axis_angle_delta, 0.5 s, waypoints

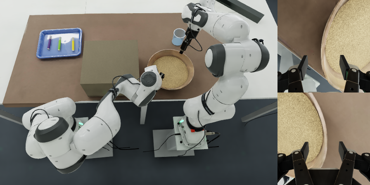R 450 -360 120, -34 24 -91, 73 -54 -42, 61. L 200 -174 116, 35 -25 -90, 73 -54 43, 60. Camera -266 -30 1092, 39 -2 -92, -3 -100 1

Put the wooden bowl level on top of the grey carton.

right position: -0.9 0.9 -3.0; rotation: 0.68 -0.59 0.44 0.1; gripper: 6.0
left position: 1.1 -0.8 -2.6; rotation: -0.11 0.99 -0.03 0.3; gripper: 6.0
